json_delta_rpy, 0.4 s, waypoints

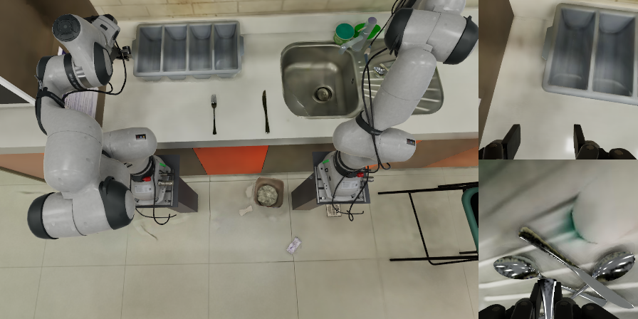R 488 -735 86, -18 4 -98, -22 -97 0, 17. L 347 454 340, 39 5 -92, 15 -99 1, 57. Camera -291 13 1241, 26 1 -96, -2 -100 -1

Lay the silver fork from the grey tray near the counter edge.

{"right": {"position": {"x": -48.3, "y": 142.6, "z": 20.9}, "rotation": {"roll": -0.2, "pitch": 0.4, "yaw": -19.2}, "grip": 0.00}, "left": {"position": {"x": 16.8, "y": -86.9, "z": -97.3}, "rotation": {"roll": -1.4, "pitch": 9.8, "yaw": 20.4}, "grip": 0.45}}
